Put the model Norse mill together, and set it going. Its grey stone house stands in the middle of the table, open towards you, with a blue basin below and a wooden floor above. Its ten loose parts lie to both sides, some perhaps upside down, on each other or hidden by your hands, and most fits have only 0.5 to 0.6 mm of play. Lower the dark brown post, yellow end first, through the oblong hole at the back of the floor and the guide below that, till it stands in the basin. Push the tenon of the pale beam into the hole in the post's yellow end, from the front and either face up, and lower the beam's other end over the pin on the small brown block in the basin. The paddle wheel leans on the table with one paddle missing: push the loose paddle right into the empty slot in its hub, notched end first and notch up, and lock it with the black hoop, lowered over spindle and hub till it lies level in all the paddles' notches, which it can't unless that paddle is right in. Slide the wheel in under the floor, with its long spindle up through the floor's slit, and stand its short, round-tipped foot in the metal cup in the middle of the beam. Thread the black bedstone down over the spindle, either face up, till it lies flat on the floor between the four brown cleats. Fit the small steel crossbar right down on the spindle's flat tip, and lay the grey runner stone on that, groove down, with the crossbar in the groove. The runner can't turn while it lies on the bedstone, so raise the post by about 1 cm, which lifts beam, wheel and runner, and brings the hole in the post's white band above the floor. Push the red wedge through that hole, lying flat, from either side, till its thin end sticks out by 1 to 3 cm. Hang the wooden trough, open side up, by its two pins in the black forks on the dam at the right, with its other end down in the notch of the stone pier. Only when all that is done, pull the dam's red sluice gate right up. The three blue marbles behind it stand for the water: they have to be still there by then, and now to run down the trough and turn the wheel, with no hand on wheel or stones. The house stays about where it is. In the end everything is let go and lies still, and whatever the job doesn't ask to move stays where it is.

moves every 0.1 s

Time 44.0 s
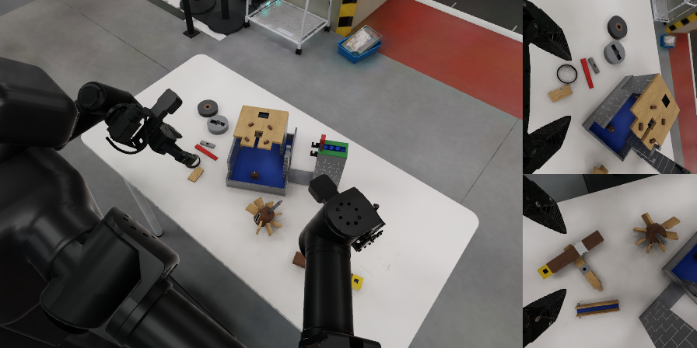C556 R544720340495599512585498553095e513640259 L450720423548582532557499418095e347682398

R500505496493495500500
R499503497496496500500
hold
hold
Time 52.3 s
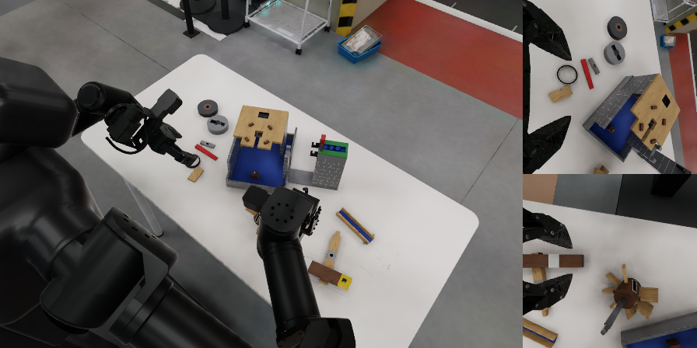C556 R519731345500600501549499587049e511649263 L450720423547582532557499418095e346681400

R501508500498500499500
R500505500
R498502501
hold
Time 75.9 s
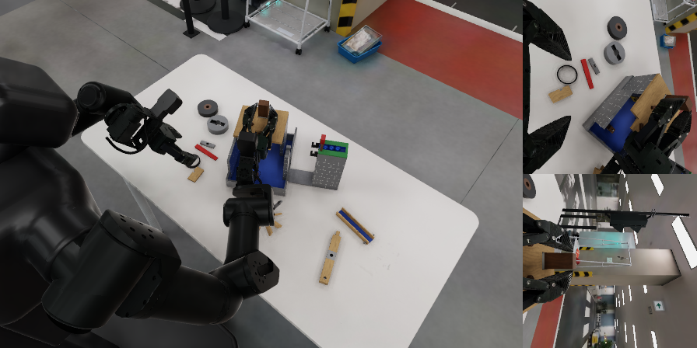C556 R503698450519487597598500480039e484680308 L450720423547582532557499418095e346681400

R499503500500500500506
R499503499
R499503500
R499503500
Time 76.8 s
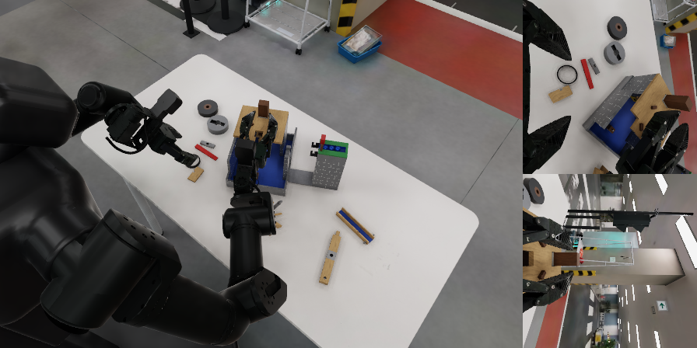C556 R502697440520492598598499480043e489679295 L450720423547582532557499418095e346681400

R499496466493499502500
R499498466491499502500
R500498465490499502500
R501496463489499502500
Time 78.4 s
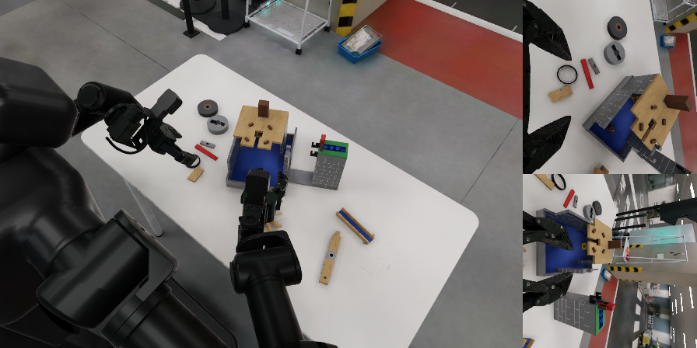C556 R507703391519537591598500479043e507646254 L450720423547582532557499418095e346681400

R506503480
R505504480497500501500
R508505474497500501500
R511509468496500500500
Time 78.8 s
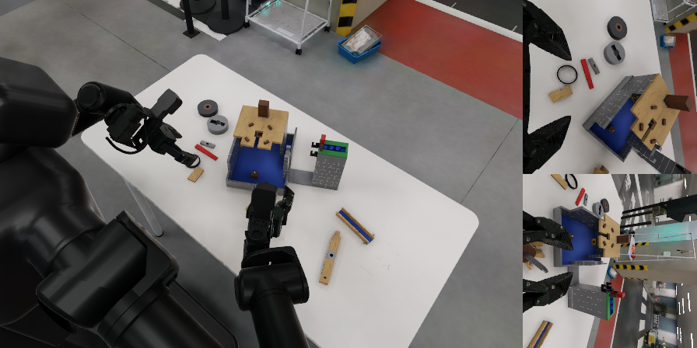C556 R511706381520541589598500478043e508637249 L450720423547582532557499418095e346681400

R506507479
R506508478497501501500
R508508473497501502500
R510512466495501501500
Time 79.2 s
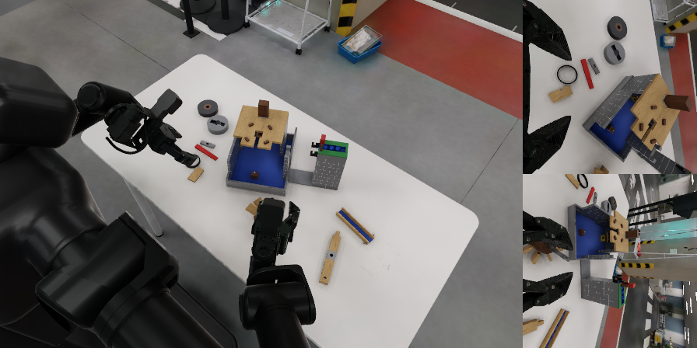C556 R514709371520546587597500477043e509628247 L450720423547582532557499418095e346681400

R507508478497500500500
R506509479497500501500
R509510473497501501500
R511512467496501501500
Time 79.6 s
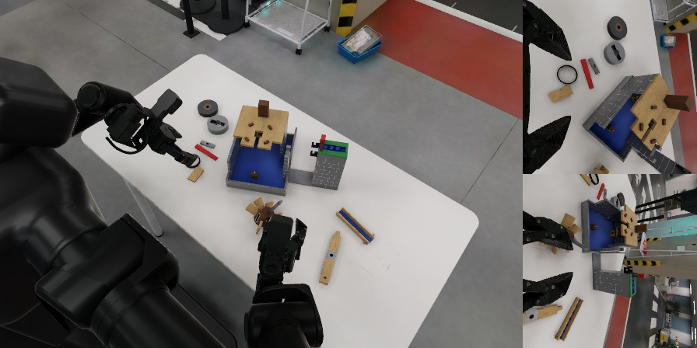C556 R518713362521549585597500476043e509621246 L450720423547582532557499418095e346681400

R506508479497500501500
R508509480497501501500
R511511475498502501500
R514515469497502501500
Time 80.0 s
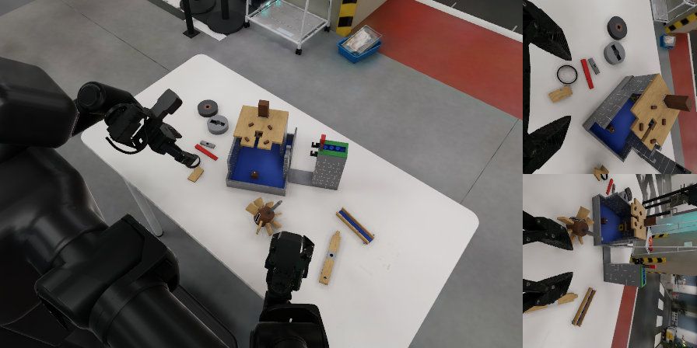C556 R522718350522553582597500474043e510617245 L450720423547582532557499418095e346681400

R508510481
R510510483498501501500
R514513479499502501500
R518518473498503501500
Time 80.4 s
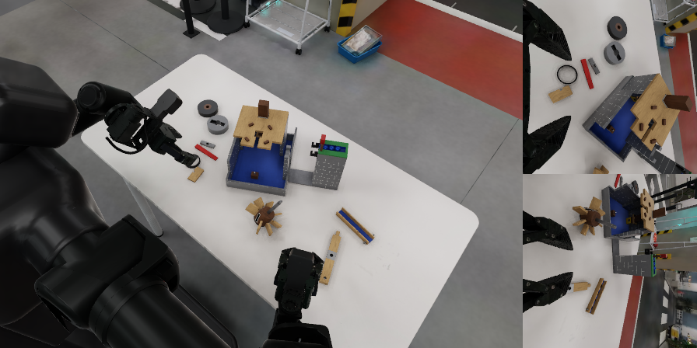C556 R528723341523556580596501472043e509616245 L450720423547582532557499418095e346681400

R509511484
R510511487499502500500
R515514485500502500500
R516517482500503501500
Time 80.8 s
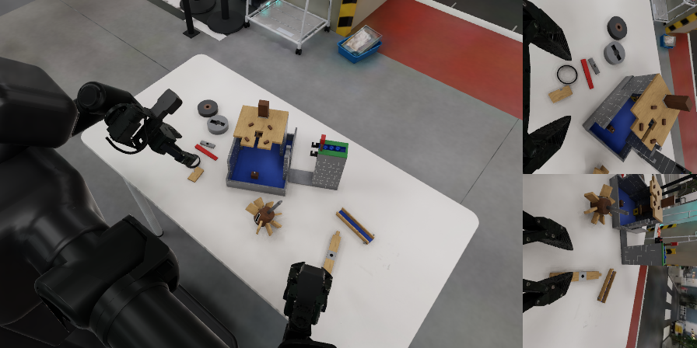C556 R534729334526557578595500468043e509618244 L450720423547582532557499418095e346681400

R512513486
R509511492500502501500
R509511496
R507509499
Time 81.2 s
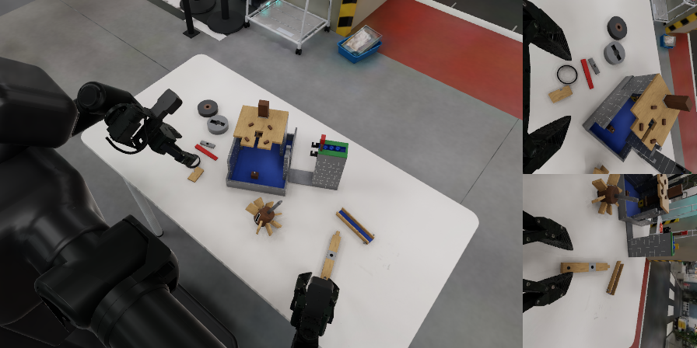C556 R538734330527558577594501466043e508622244 L450720423547582532557499418095e346681400

R507506501500501500500
R506503502
R505502503
R505503502
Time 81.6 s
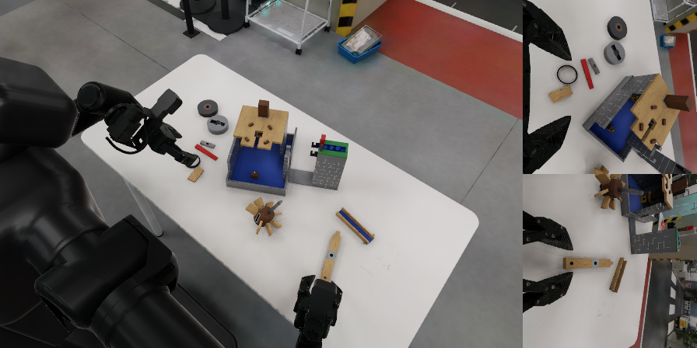C556 R540737329527559576594501465043e508625244 L450720423547582532557499418095e346681400

R505503502501501500500
R505502502
R503500503
R501498504
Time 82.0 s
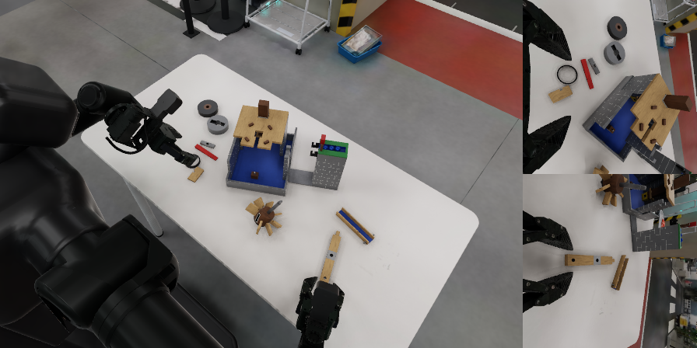C556 R542738329528559576593501464043e507626244 L450720423547582532557499418095e346681400

R500498504
R500498504
R500497504
R501497504
R500498503
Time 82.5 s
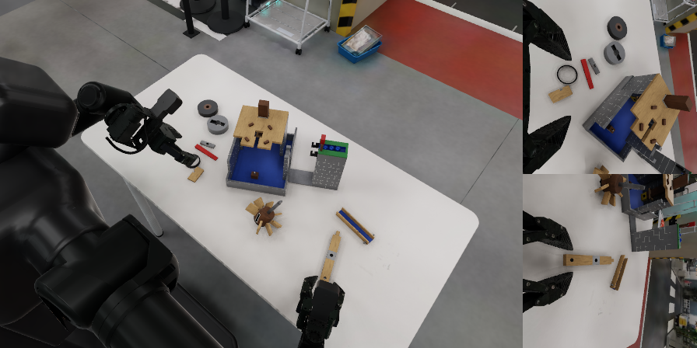C556 R542738329528558576593501464043e507626244 L450720423547582532557499418095e346681400

R500499502
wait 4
R501504505
R502507510
R503505509
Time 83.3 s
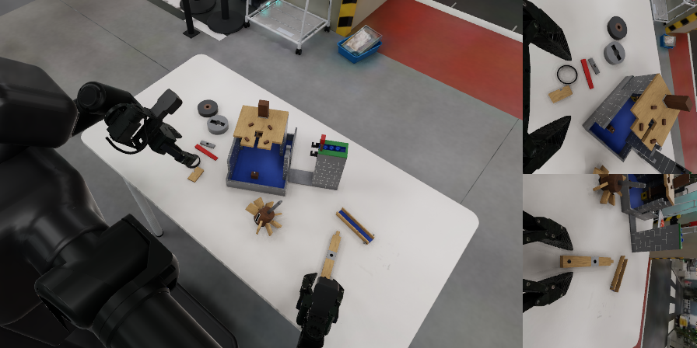C556 R542739332528558576593502464043e507629244 L450720423547582532557499418095e346681400

R504503507
R503504505
R503504506
R503504506
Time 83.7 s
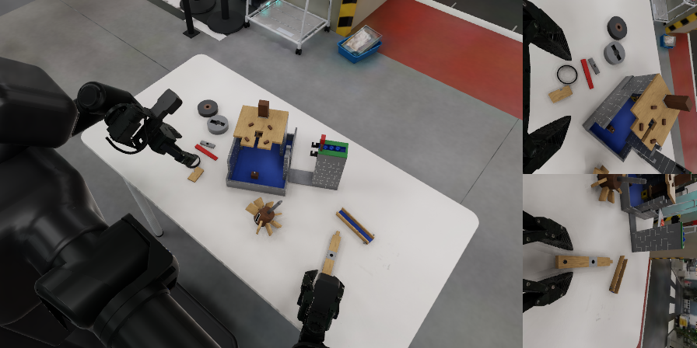C556 R543741335528558576593502464043e507631245 L450720423547582532557499418095e346681400

R502503504
R502503504
R503504504
R503502503500500500460
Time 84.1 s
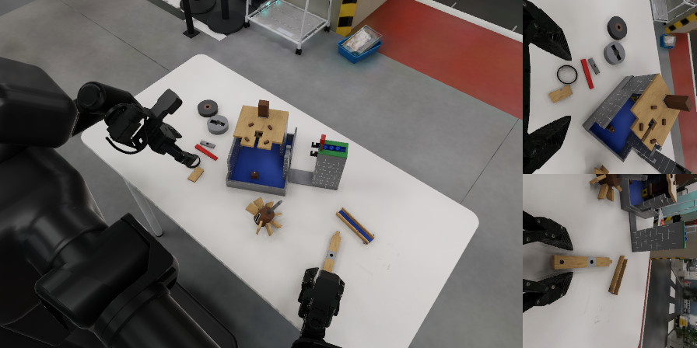C556 R543742336528558576593502465038e507633245 L450720423547582532557499418095e346681400

R502501500500500500460
R501500499500500499468
R501500499500500499477
R501501499500500500477
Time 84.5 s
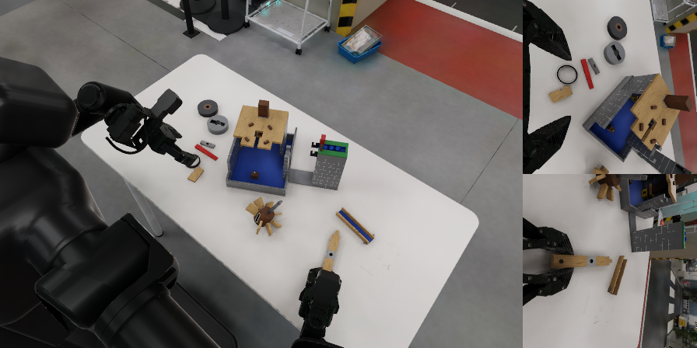C556 R544742337528558577594502465024e507633245 L450720423547582532557499418095e346681400

R501501499500500500477
hold
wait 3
R500485500
R500470501
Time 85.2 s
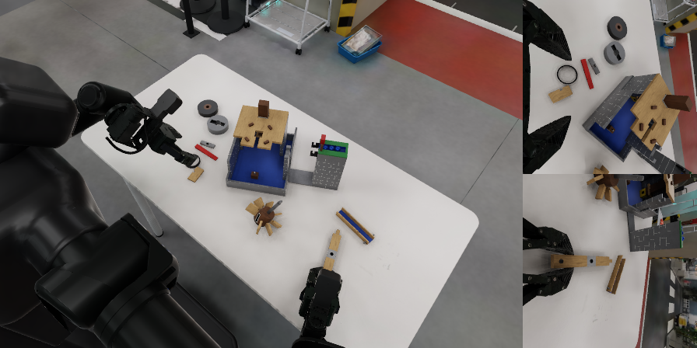C556 R544739336528558576593502464024e507630245 L450720423547582532557499418095e346681400

R496456504
R492449507499498500490
R490445509499497500490
R491443509499497500490
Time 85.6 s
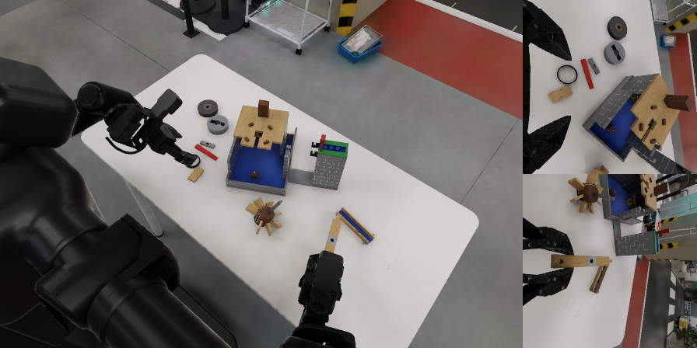C556 R541719339527559576594502466024e509610246 L450720423547582532557499418095e346681400

R488447511
R485451514499497500490
R479460518498497500490
R476465522498497500490e494466511
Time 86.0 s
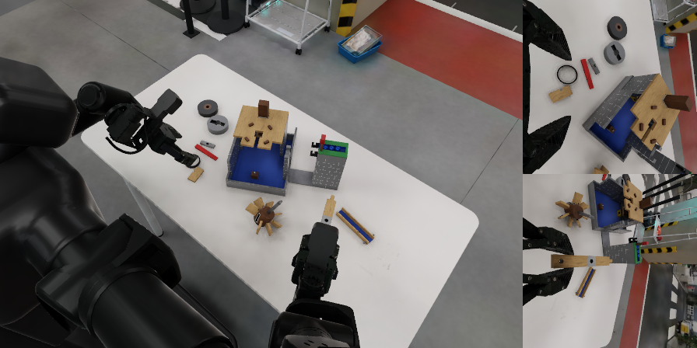C556 R535701344525561575595501468024e508592249 L450720423547582532557499418095e346681400

R472475525e498479509
R471485525499497500490
R473491520
R475493522499498501490
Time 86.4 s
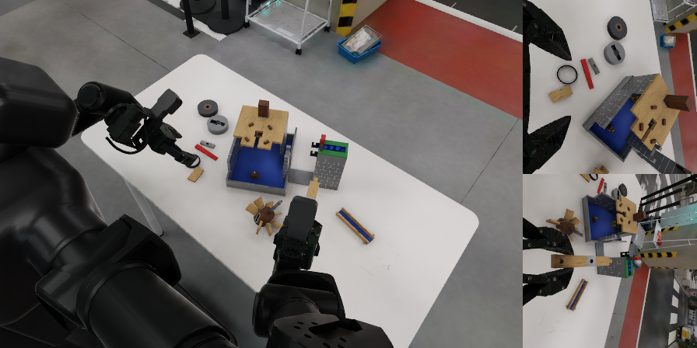C556 R525696353523563574595500470024e508588251 L450720423547582532557499418095e346681400

R472498523
R468496527500497501490
R478498517
R479497518
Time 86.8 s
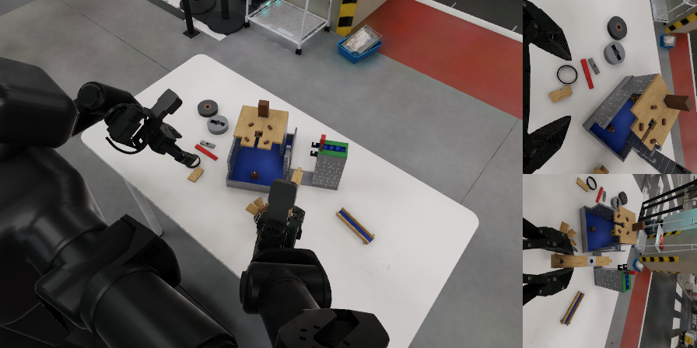C556 R517695361522564574596500472024e510594251 L450720423547582532557499418095e346681400

R475500521499499500490
R467497527500497501490
R478496519
R479499519501498502490
